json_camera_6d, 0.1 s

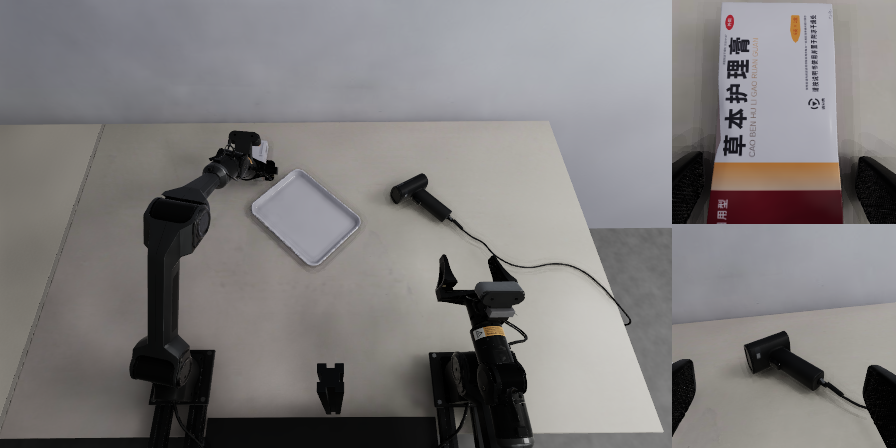R 268 78 804, -8 -81 58, 98 3 18, 100. L -236 -156 1149, 4 -7 100, 100 9 -4, 88. Camera 956, 0 -47 -88
{"right": {"position": [0.268, 0.078, 0.804], "rotation": [0.161, -0.581, -0.798, 0.984, 0.031, 0.176], "gripper": 0.100}, "left": {"position": [-0.236, -0.156, 1.149], "rotation": [0.083, -0.993, -0.078, 0.996, 0.087, -0.037], "gripper": 0.088}}

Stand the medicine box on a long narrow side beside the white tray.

{"right": {"position": [0.268, 0.078, 0.804], "rotation": [0.160, -0.581, -0.798, 0.984, 0.030, 0.176], "gripper": 0.100}, "left": {"position": [-0.238, -0.160, 1.149], "rotation": [0.074, -0.993, -0.094, 0.996, 0.078, -0.042], "gripper": 0.080}}
